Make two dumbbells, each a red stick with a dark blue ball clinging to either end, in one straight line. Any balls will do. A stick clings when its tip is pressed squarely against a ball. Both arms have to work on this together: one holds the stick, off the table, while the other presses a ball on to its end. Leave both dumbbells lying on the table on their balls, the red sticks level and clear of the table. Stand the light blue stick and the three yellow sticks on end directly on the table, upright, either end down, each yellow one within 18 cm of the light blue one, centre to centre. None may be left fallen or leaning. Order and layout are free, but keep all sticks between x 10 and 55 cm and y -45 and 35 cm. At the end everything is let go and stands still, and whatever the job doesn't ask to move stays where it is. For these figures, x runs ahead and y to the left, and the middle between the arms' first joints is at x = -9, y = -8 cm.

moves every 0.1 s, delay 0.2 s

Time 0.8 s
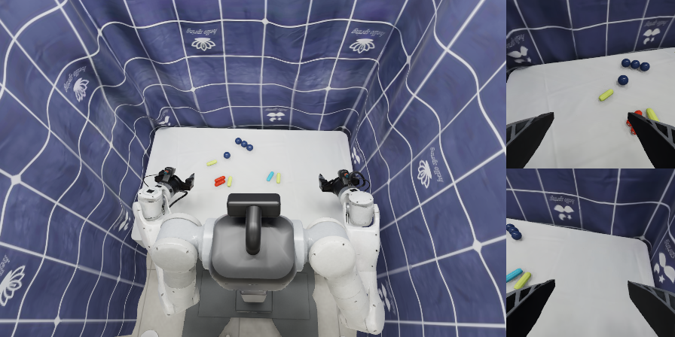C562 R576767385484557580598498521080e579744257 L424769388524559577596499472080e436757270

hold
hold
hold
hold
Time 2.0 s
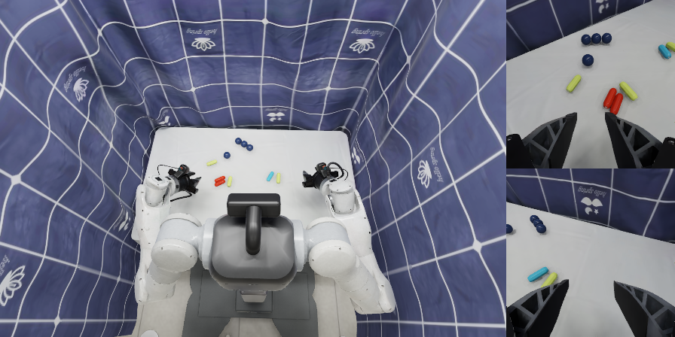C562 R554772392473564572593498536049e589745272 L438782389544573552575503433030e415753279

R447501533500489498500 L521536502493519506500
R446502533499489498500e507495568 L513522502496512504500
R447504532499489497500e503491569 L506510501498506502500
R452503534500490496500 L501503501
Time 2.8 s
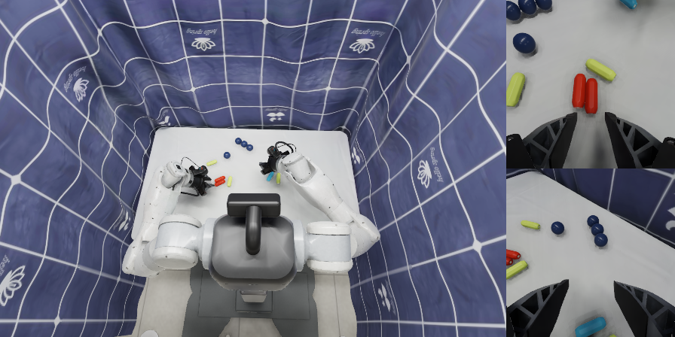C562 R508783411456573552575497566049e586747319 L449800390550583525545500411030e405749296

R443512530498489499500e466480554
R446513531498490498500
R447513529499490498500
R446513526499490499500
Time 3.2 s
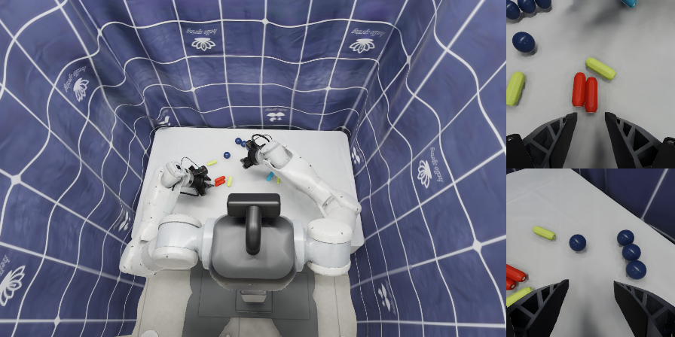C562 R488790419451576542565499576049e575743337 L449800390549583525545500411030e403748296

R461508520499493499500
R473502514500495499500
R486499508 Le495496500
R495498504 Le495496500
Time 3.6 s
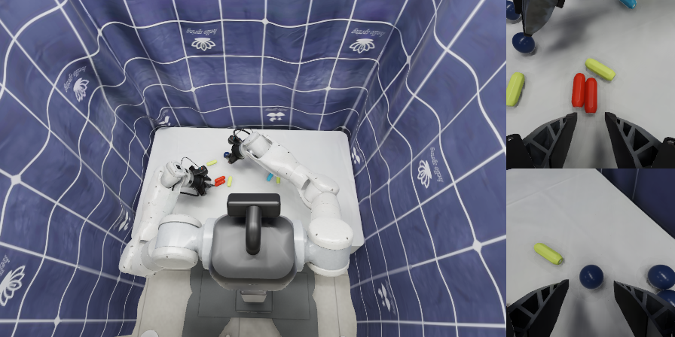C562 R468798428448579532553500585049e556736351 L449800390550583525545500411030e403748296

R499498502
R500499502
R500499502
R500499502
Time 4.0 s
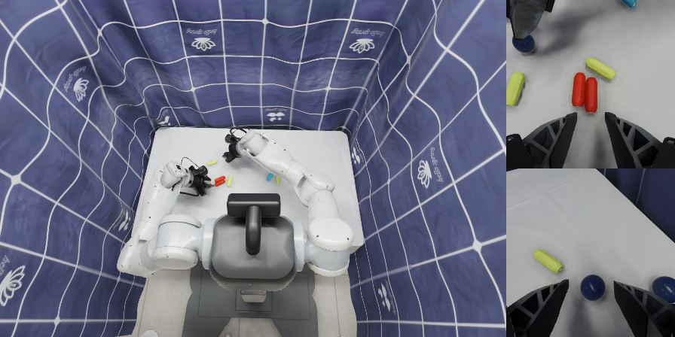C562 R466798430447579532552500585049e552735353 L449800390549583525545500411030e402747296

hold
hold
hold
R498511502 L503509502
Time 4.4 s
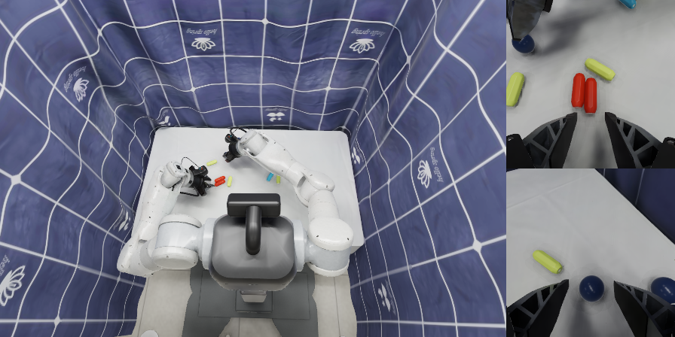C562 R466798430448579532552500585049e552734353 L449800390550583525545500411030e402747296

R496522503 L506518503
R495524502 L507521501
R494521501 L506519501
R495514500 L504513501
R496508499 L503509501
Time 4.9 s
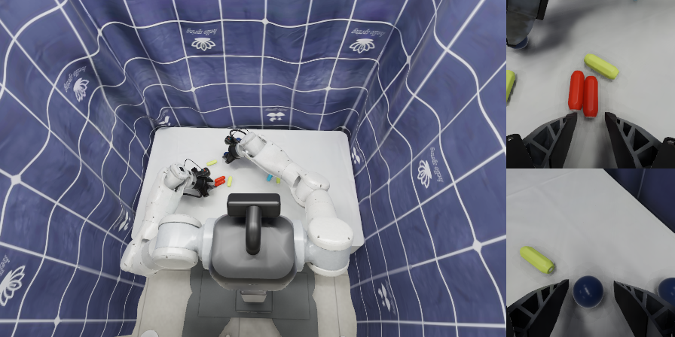C562 R465805432447579533552499585049e548735353 L451806391550583525545500411030e404749297

R497504499499500500473 L507504504
R499503499499500500473 L513502506
R499501499500500500484 L517500508
R500501499500500500488 L517500508
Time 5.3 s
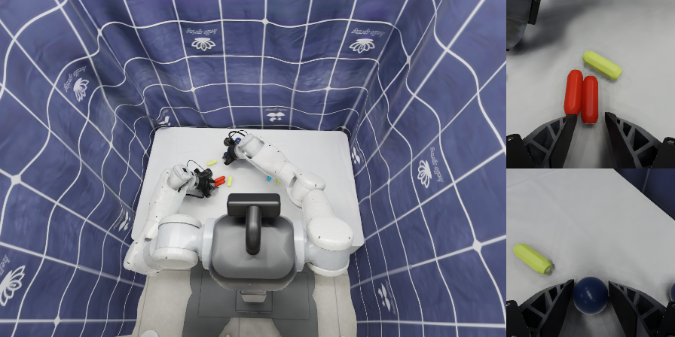C562 R463808432448579532552500585036e544735353 L453809392549583525545500411030e406750299

R500501499500500500488 L510500506500500499478
R500501499500500500488 L503501503500500499478
L500502501500500500489
L500501500500500500491
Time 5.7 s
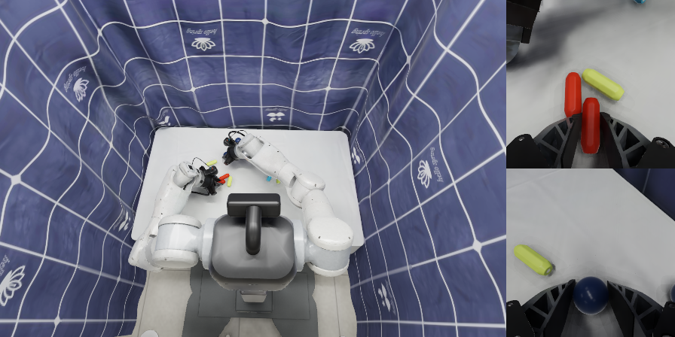C562 R463808432447579532552500585035e544735353 L458809394550583525545500411018e408752302

L500501500500500500491
L500501500500500500491
R501494500 L500495500
R501487500 L500489500500499499490
R500472498495504504490 L499478502498494494490
R499460496490508509490 L498471503496489488490
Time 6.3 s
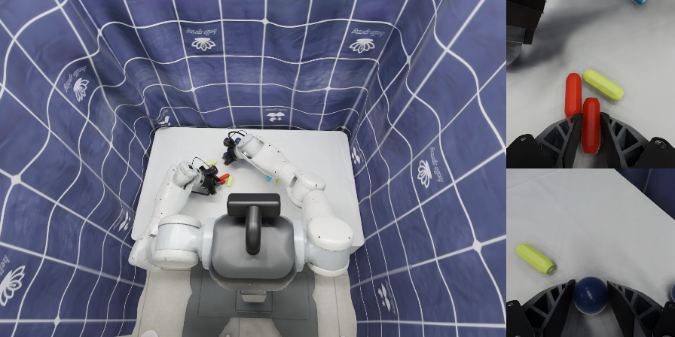C562 R463807431448579532552500585035e545735353 L458808395550583525545500411017e409752301

R497457492483514515490 L498472506494482481490
R498463486477518518490 L498477507492477476490
R496469482475519520490 L496482506491475474490
R495473480474519521490 L495484507490475474490
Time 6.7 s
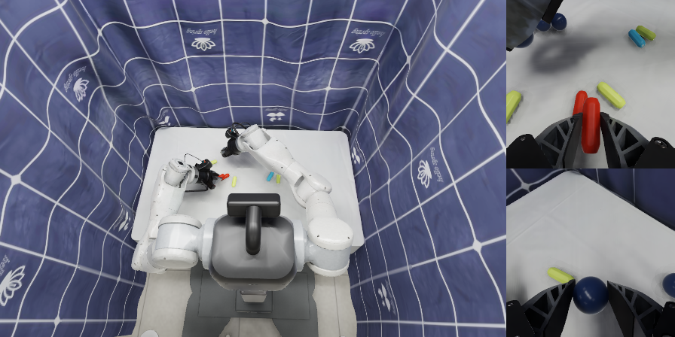C562 R463791429441576525563525574035e550736352 L458797396562573530560482422017e412754299

R492479479474518521490 L495486507490475474490
R497480482473519521490 L495486508491475473490
R490493485479515517490 L495488506491475474490
R479507485486509511490 L495490506491476475490
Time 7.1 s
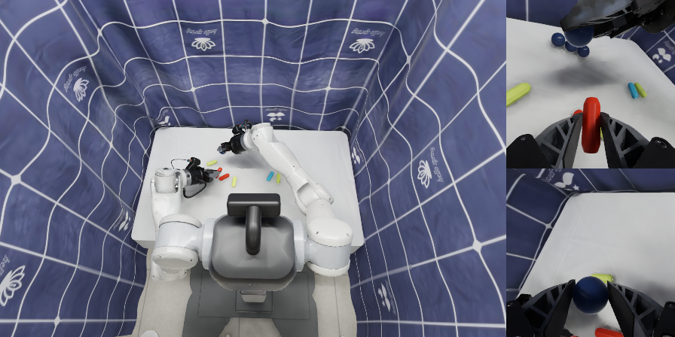C562 R461780422426565518566565538035e551742346 L457790399572551546569447451017e425760293

R477511485492504506490e498503497 L496492505494483482490
R482511488497501503490e506497502 L496498500495489489490
R496508494 L500500498498496496490
R500501497
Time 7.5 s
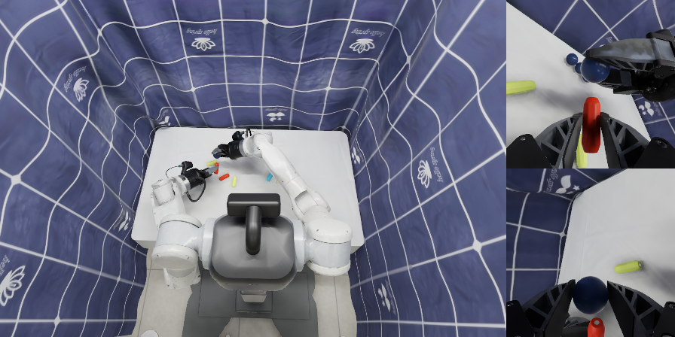C562 R453782416419557516559579518035e549747341 L456785402569535563560423477017e435762288

R500499498
Re506496504 Le493498498
Re506496504 Le493498498
R501498503
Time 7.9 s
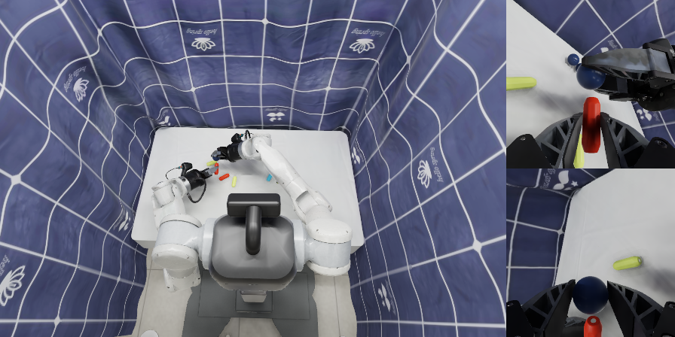C562 R453784414419557516559579518035e551747342 L456786402569534564558421479017e435762286

R500497502
R500498501
hold
hold
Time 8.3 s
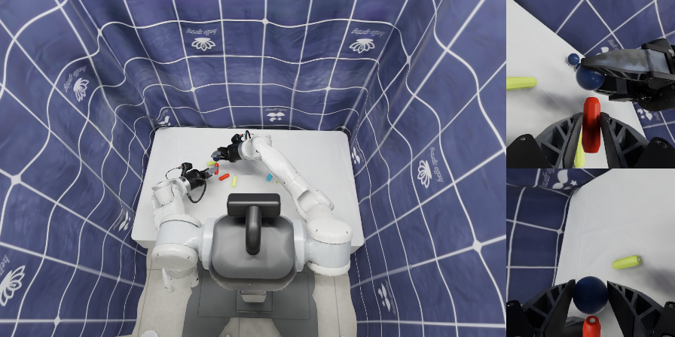C562 R453784414420557516559579518035e552746342 L456786402569534564558422479017e434761286

hold
hold
hold
hold
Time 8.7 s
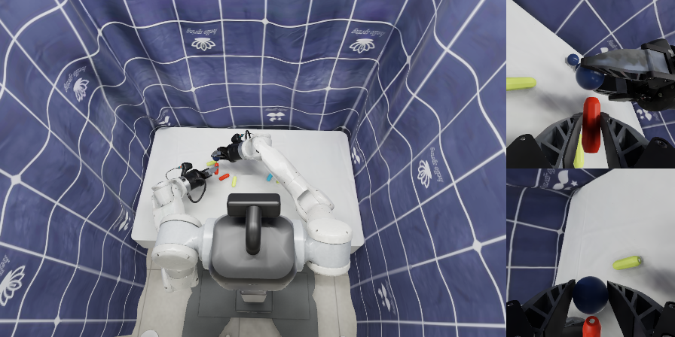C562 R453783414419557516559579518035e552746342 L456785402569534564558422479018e434761286

R501500498
R503500497
R503503495
R502504493e513497502
R501504493e514495503
R504504495
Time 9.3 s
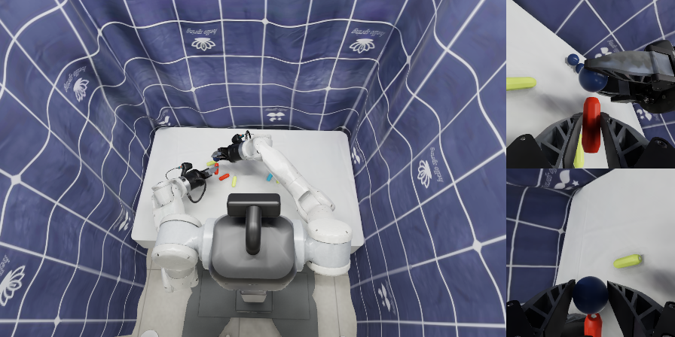C562 R453783413419556516559579518035e554747342 L456786402569534564558422479018e434761286

R503503499
R502503499
R502503499
R502503499
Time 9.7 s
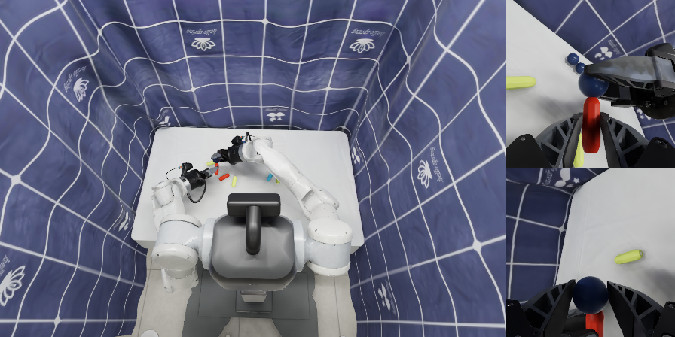C562 R453783412419556516558579518035e557746342 L456786402569534564558421479018e434761286

R501503499
R501503499
R501503499
R501503499
R501502500
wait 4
R500499506
R500497513
R500495516
R500494516
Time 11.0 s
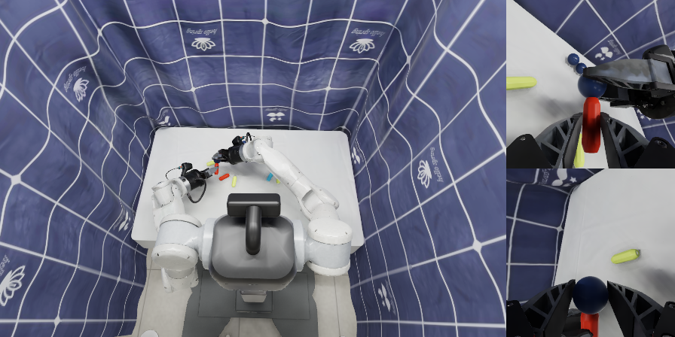C562 R454785412419557515559579517035e556745343 L456785402569534564558422479018e434761286

R498494506e505490509 L501501499
R497495499e509492506
R500495498
R499495498
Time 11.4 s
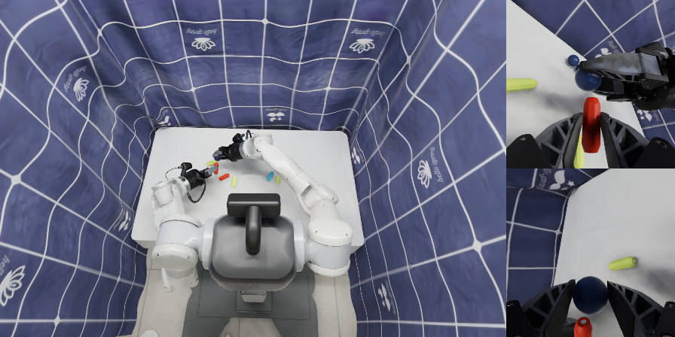C562 R454785415420557515559579517035e556742346 L455785402569534564558422479018e434761286

R498496498
R498497499
R498496501
R498496501
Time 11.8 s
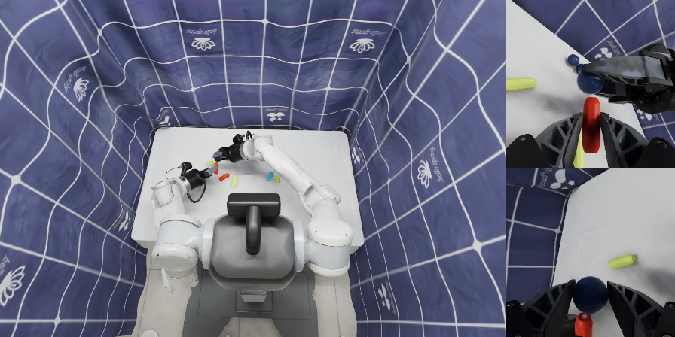C562 R455785414420558516560578518035e558742346 L456785402569534564558422479018e434761286

R498496501
R498497501
R498498501
R499498500
hold
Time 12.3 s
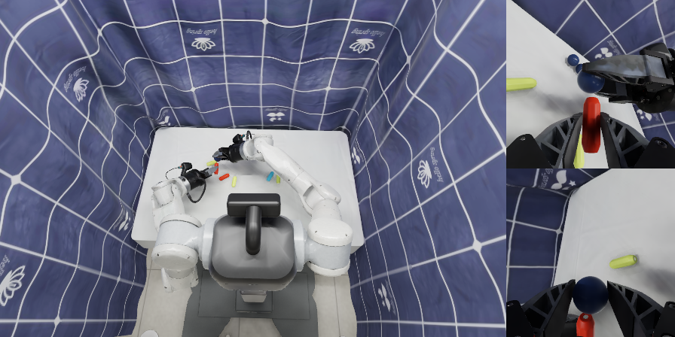C562 R455784414419557516559579518035e558742346 L456785402569534564558422479018e434761286

hold
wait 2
R499499500
R498498498
R498498496
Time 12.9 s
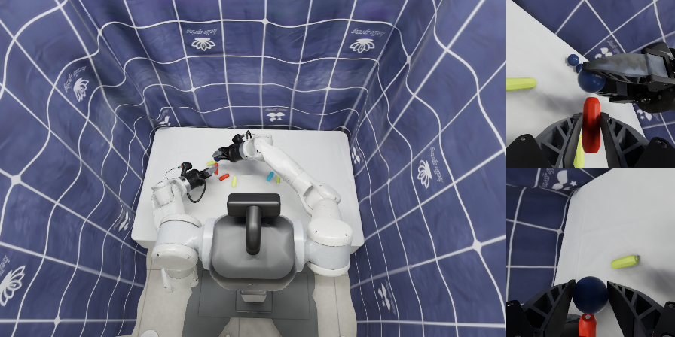C562 R454784414419557516559579518035e558742346 L456785402569534564558422479018e434761286

R499500494
R500503494e507498500
R501503493e508497501
R501502495
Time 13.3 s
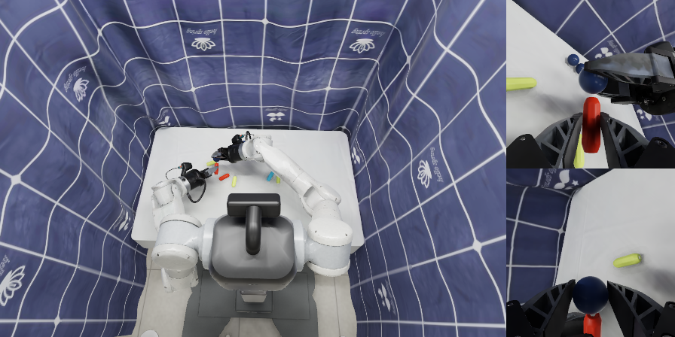C562 R454783413419557517559579518035e558742345 L456785402569534564558422479018e434761286

hold
hold
hold
R500501499500500499515
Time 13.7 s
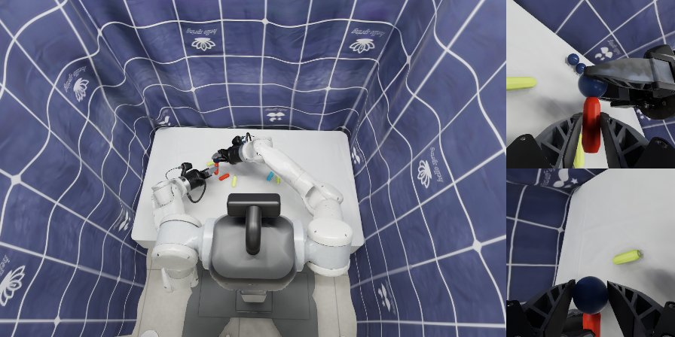C562 R454784412419557517559579518035e560742346 L456786402569534564558421479017e434761286

R500501500500500499515
R500500500500500500511
hold
R506496500
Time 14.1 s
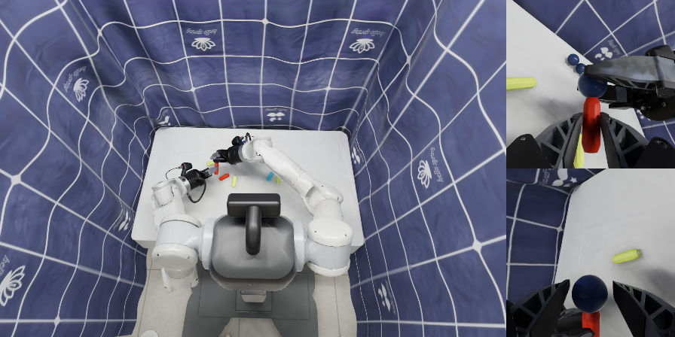C562 R454784412420557516559579518047e560742346 L456786402569534564558422479017e434761286

R512492498
R526487503502498496500
R537486506504497492500
R544492526510493482500
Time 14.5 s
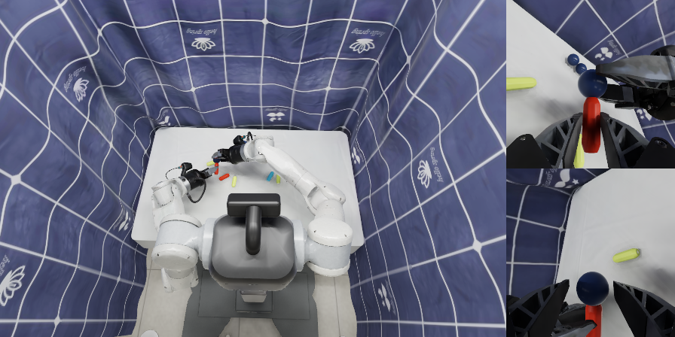C562 R457782411420558515560578519048e563740346 L456786402569534564558422479017e434761286

R546503538514489473500e504457531
R544511549517488469500e492452535
R545515553519486467500
R539521549517487470500
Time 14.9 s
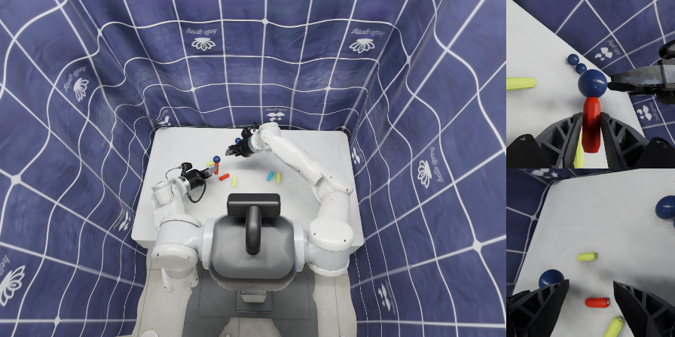C562 R474784419438577515576554537048e566731353 L456785402569534564558422479017e434761286

R533526543515488472500
R523521530511491480500
R511512520507494488500e480484508
R504505510503498495500e489489505
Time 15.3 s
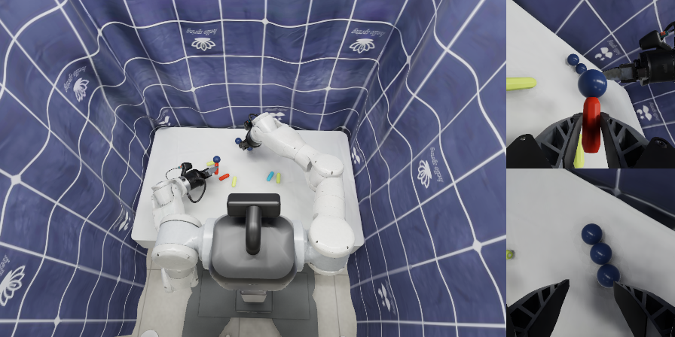C562 R491795437471592526580509559048e557718361 L456785402569534564558422479017e434761286

R501497505
R499497502
hold
hold
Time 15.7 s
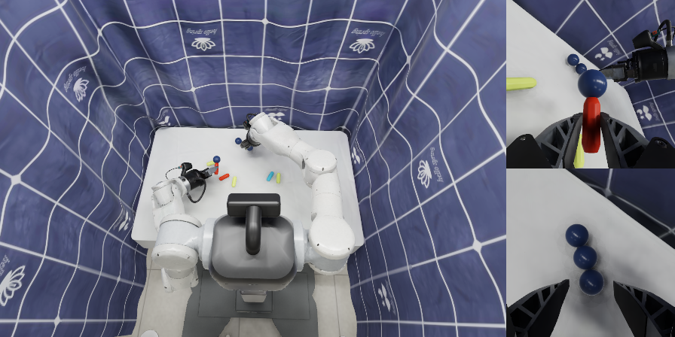C562 R493797441477593529579501562048e552715363 L456785402569534564558422479017e434761286

hold
R499512502
R498524504
R498527501
R495523500
R496515500
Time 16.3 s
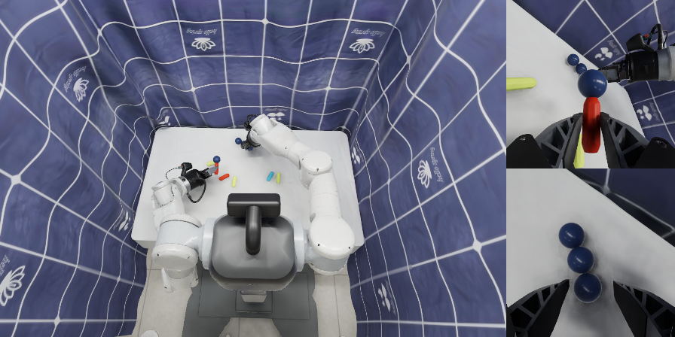C562 R493803443476592530579501562048e549716363 L456785402569534564558422479017e434761286

R497510498
R498506499500499499473
R499504499500499499473
R499502499500500500484
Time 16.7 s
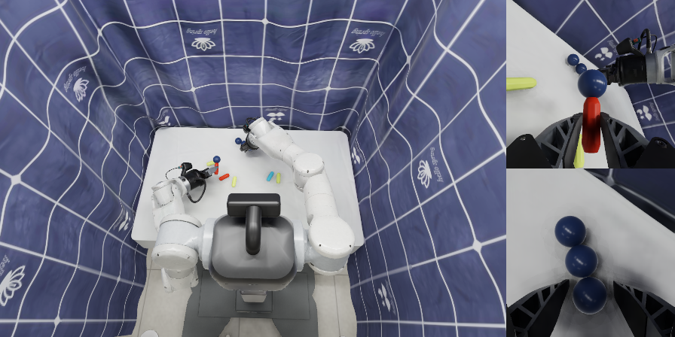C562 R492807443476593529579501562048e544718362 L456785402569534564558422479017e434761286

R500502499500500500488
R500495499500500500488
R500489498500500500488
R495476492500502504490
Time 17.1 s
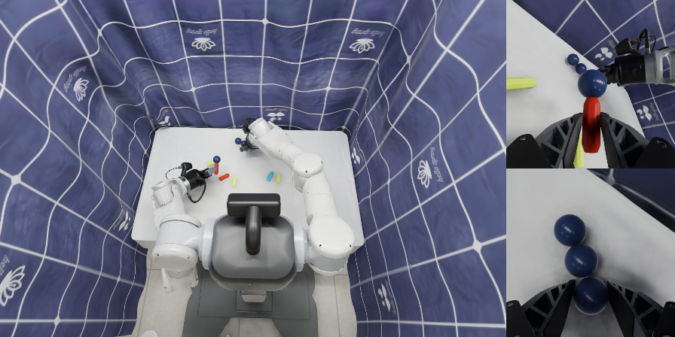C562 R492808443477593530578500562035e543719362 L456785402569534564558422479017e434761286

R492466485499504508490e541488502
R487466469498507515490e554497494
R485468460499510518490
R482478450497512521490
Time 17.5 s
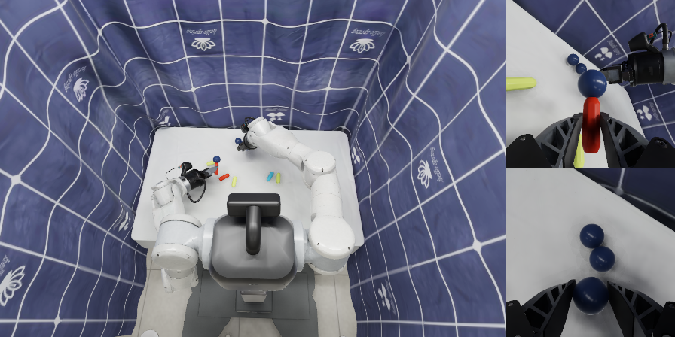C562 R487798437470591529581508559035e555717361 L456785402569534564558422479017e434761286

R481486445496512522490
R479491441495511523490
R478493440495511523490
R478499440495512523490e522539458
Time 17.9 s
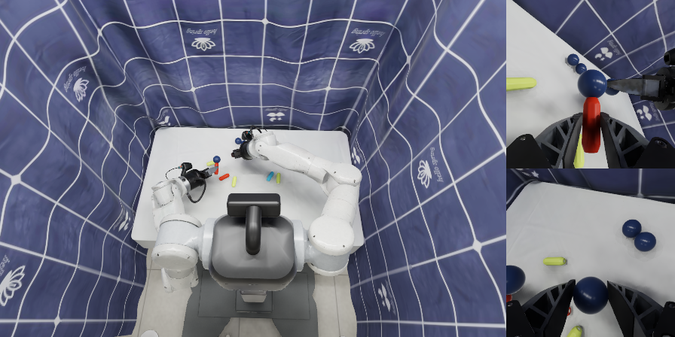C562 R477786418448578535583535544035e574725353 L456785402569534564558422479017e434761286

R476502439495512523490e515542453
R475511438494512522490
R473514441495510522490
R472517463496507515490
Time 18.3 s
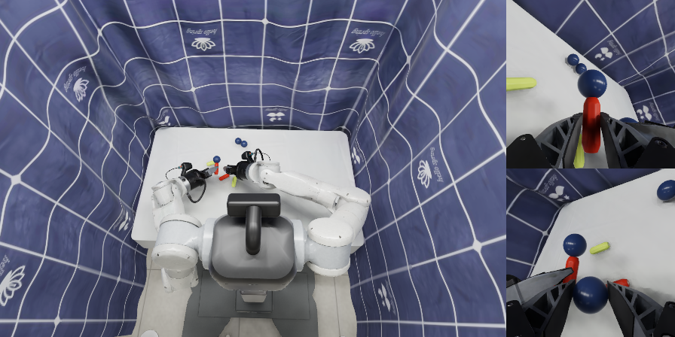C562 R467783396431558543572564528035e582738338 L456785402569534564558422479017e434761286

R472520484496504509490
R477509505498502505490
R485506511e482509501
R492499512e489505501
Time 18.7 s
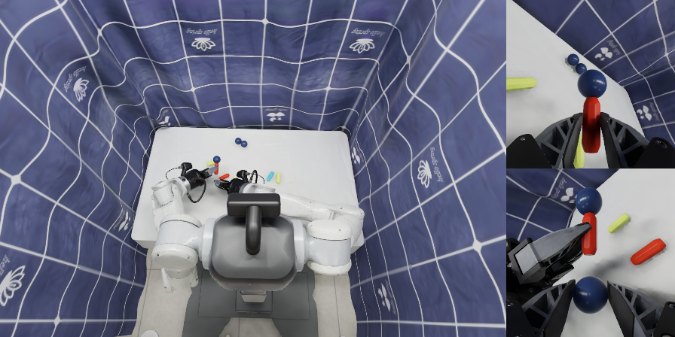C562 R456789385425546548560578518035e578748329 L456785402569534564558422479018e434761286

R497498507
R499499502
R500499502
hold
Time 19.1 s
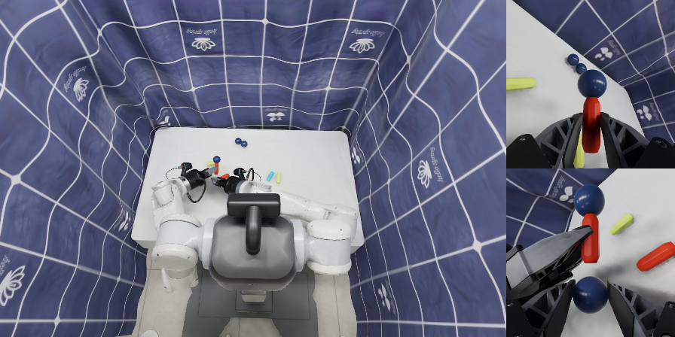C562 R454789389425546548559579518035e574749329 L456785402569534564558422479018e434761286

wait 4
R500499503
R500499505
R500499507
R500498507
R500498507
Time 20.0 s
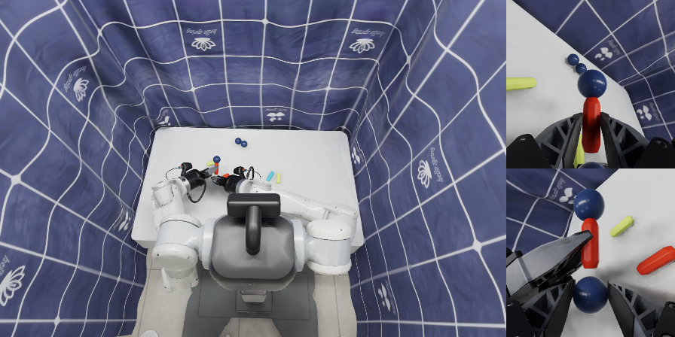C562 R454789390425546548559579517035e574749330 L456785402569534564558422479018e434761286

R500498507
R501498506
R501498504
R501499502
